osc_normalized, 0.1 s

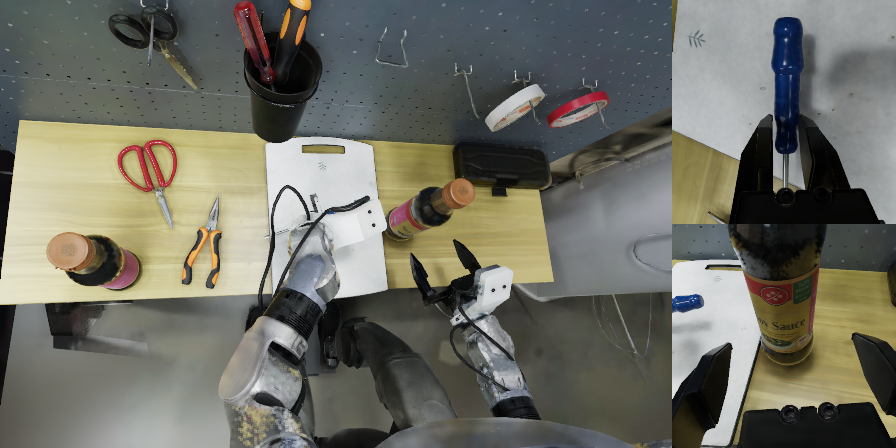R 238 -136 99, 90 26 -35, 27 -96 -2, 83. L 298 59 57, 40 -21 -89, -89 -32 -32, 17. Camera 152 201 716, 21 -25 -95, -3 -97 25

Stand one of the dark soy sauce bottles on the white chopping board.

[0.080, 0.025, 0.004, 0.000, 0.000, 0.000, -1.00, -0.018, 0.066, -0.005, -0.033, 0.038, 0.138, 1.00]
